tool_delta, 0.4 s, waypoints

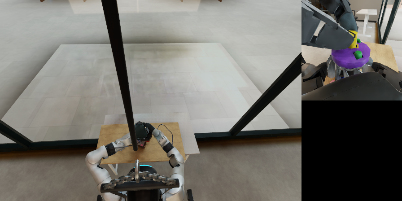R -67 857 443, -91 25 -33, -34 -1 94, 80, tips -31 30 125, -33 122 124, -58 39 54. L -62 791 443, -13 70 70, 98 -1 18, 16, tips 12 69 124, 11 87 122, 46 35 50. Camera 1056, 1 75 66, 100 -1 0

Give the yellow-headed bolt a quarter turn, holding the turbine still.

R500500500500500500492t500499500i500501500 L499502499473497526484t500500500i500500500
